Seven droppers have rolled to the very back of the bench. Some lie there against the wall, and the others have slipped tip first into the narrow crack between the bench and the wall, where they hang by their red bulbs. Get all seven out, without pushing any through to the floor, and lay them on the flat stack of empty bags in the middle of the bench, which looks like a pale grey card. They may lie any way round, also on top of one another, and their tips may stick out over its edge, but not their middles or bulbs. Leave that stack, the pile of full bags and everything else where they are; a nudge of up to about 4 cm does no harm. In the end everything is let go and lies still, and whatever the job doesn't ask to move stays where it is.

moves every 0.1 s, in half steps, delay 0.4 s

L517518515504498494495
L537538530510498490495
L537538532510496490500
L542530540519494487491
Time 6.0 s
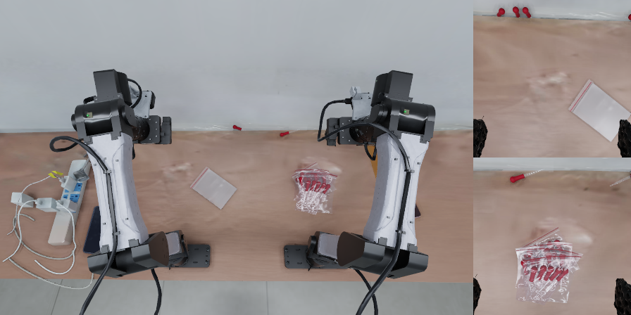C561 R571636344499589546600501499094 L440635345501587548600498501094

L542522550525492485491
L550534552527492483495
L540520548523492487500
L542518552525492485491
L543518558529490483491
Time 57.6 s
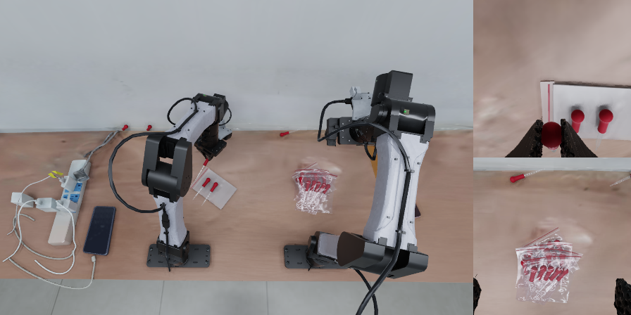C561 R571636344499589546600501499094 L472693357489599489582502443015

L475504437473500513490
L473500441475500511490
L475500445475500511490
L475500443475500511490
L475498443475500511490
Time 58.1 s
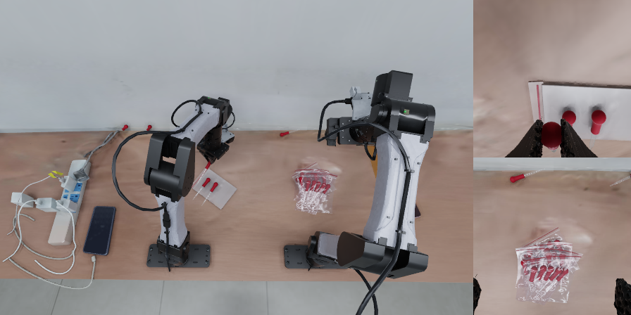C561 R571636344499589546600501499094 L473695355488598486582502442015

L475500443475500511490
L475500443475500511490
L475500443475500511490
L475500443475500511490
L475500443475500511490
L474498447477500511490
L478494457482500509490
L484492467486500507490
L485492473490500508490
L485492475490500508490
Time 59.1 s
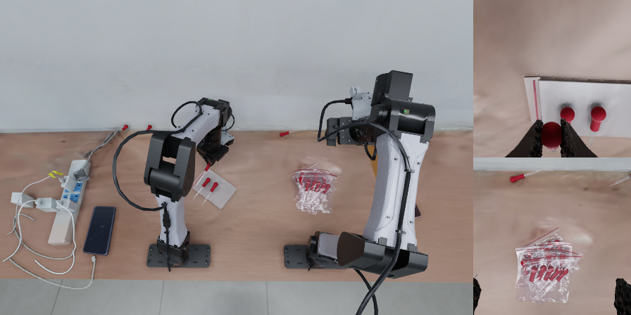C561 R571636344499589546600501499094 L473696352487598482582501442015

L485492475490500508490
L487492477490500506490
L487492477490500506490
L487492477490500506490
L487492477490500506490
L487492477490500506490
L489492481492500506490
L491494488494500504490
L494496492
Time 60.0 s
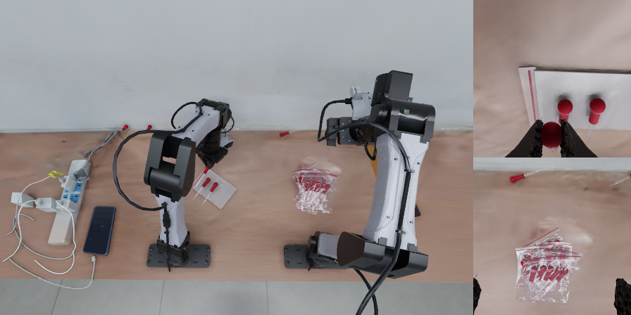C561 R571636344499589546600501499094 L472696350486597479582500442015

L496498496
L498498498
hold
L498512502494500506490
L498528504487500511490
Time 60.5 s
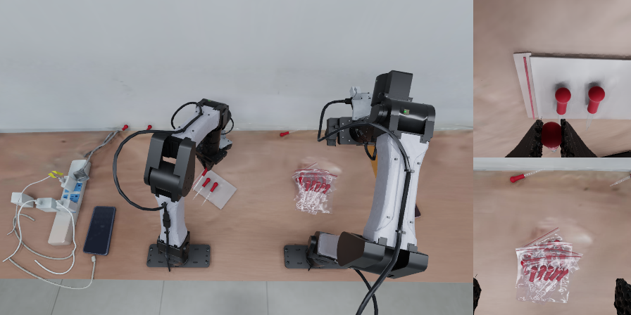C561 R571636344499589546600501499094 L471695348484596476582499442015

L498546508483500515490
L499550514483500515490
L503542514489500512490
L503534514496500506490
L504516510
L505506512
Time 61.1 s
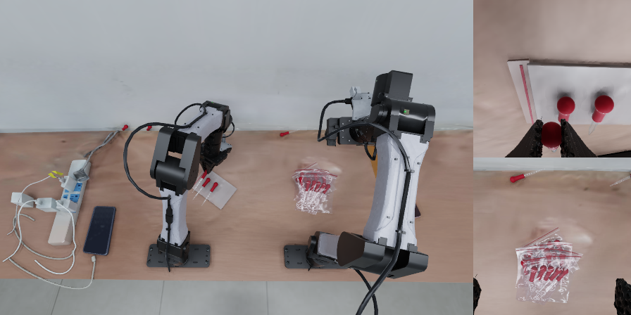C561 R571636344499589546600501499094 L470701347479592467582498443015

L505502514506500500514
L505502514506500500510
L505502514506502500508
L505502514
L505502514
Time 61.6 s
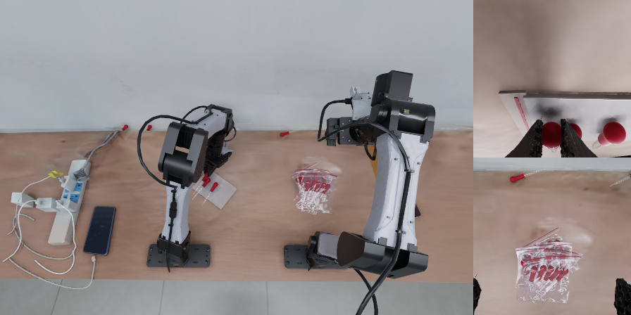C561 R571636344499589546600501499094 L469707347476589462582498443016

L505502514
L507472514516500497500
L507444514528496495500
L501414520542494494500
L491390522555492491500
L468408535558490491500
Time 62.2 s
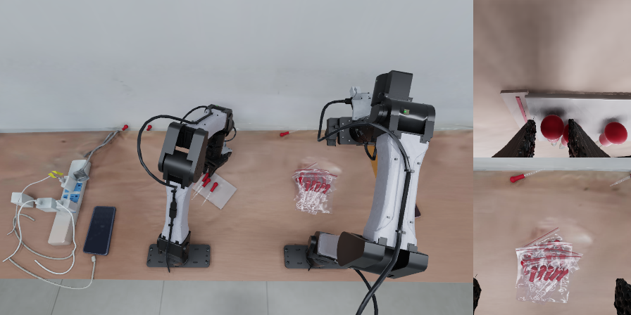C561 R571636344499589546600501499094 L469707347475589462582499443026

L448440544558488491500
L431476557556488493500
L423494568556490493500
L443494565548496494500
L447488574552500494500
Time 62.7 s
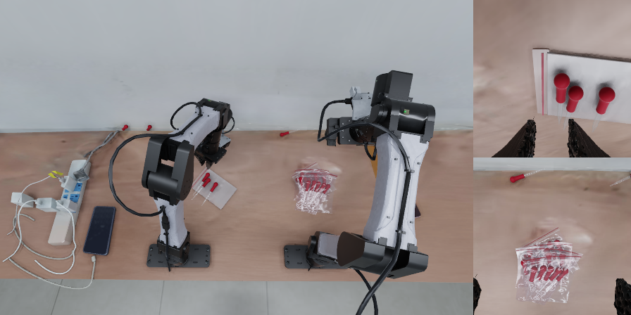C561 R571636344499589546600501499094 L468692350480597485584509446026

L442484579556500493500
L449482570552500494500
L442478577556500495500
L442476585560500495500
L452476576554502495500
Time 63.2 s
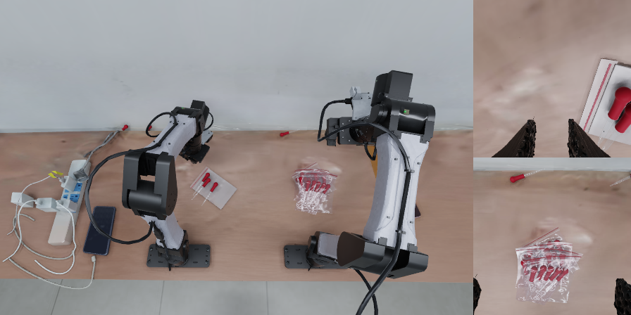C561 R571636344499589546600501499094 L455693356483598506589518457026

L446472582558500493500
L446468588562502493500
L454466580556504493500
L448460586560502493500
L446456592566504493500
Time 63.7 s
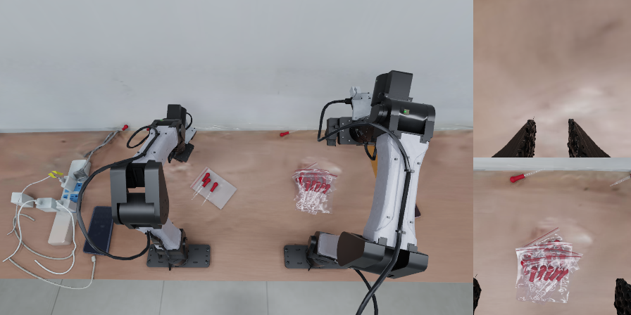C561 R571636344499589546600501499094 L441695362483595525591525467026

L454456582560504495500
L446452586564504497500
L444448593568504497500
L450454582562504499500
L444458581562502499505
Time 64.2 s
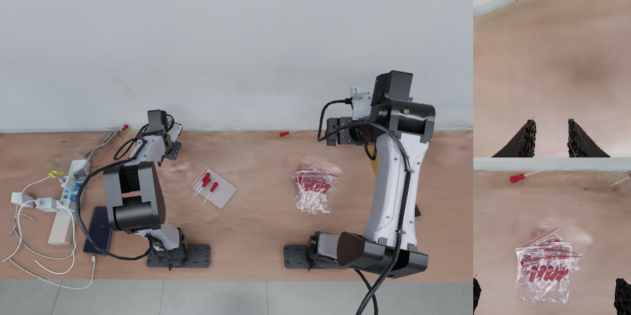C561 R571636344499589546600501499094 L430697370484588544594527478026

L442460585564504499505
L448456578558504499500
L450466580556504501500
L462468582552506502500
L466478581550506502500
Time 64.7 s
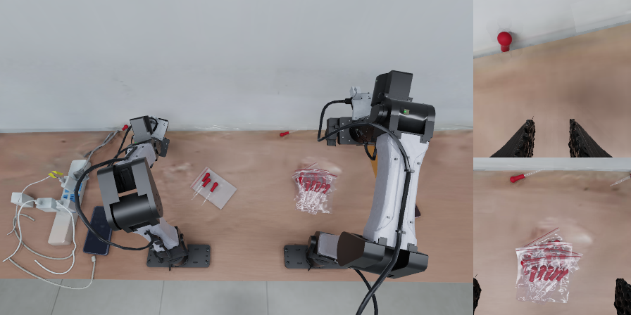C561 R571636344499589546600501499094 L419697379484576564595529489028

L471470569544504504500
L475456565542504506500
L481450561538504506500
L481452559534504506500
L483454555532504505500
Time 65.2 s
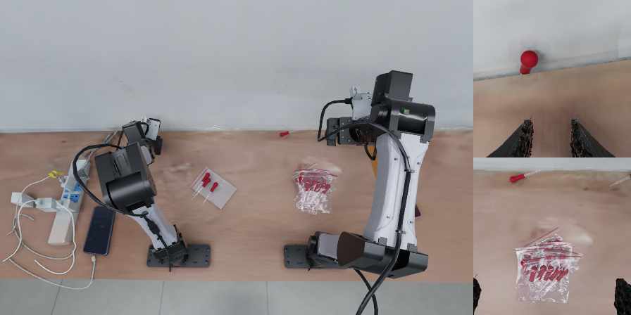C561 R571636344499589546600501499094 L411703387485566574596527495030

L483450553532504505500
L486450551530504505500
L486454549528504505500
L488458547526504505500
L490460544524504503500
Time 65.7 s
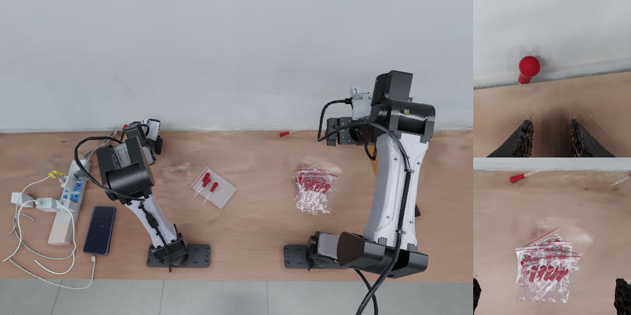C561 R571636344499589546600501499094 L409707391485562577596527497030

L492460538524504503500
L493460532522504503500
L495460530520504503500
L495460528520504503500
L495460528520504503500
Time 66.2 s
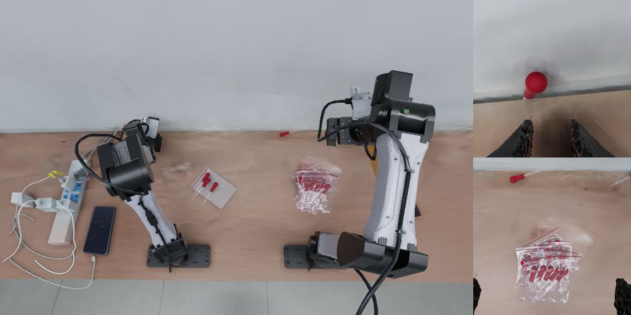C561 R571636344499589546600501499094 L408707395484559579596528498030

L495460528520504503500
L495462528520504503500
L495460528520504503500
L495462528520504503500
L495462526518504503500
L495462526518504503500
L495462526518504503500
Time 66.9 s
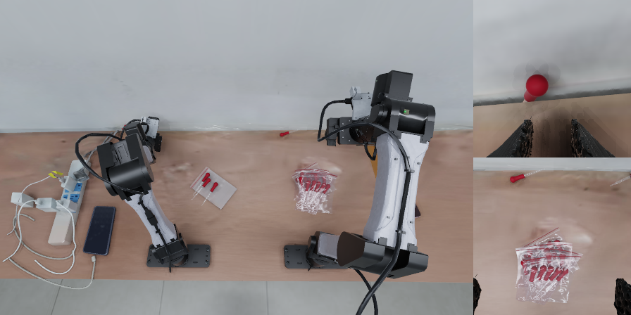C561 R571636344499589546600501499094 L408707395484558580596528498030

L495462526518504503500
L493462526518504503500
L493462526518504503500
L493462526518504505500
L493462524518502505500
L493460524518502505500
L493462524518502505500
L493462524518502505500
L493462524518502505500
L493462524518502505500
L493462524518502505500
L493464522516504503500
L495468520514502503500
L495476514510502502500
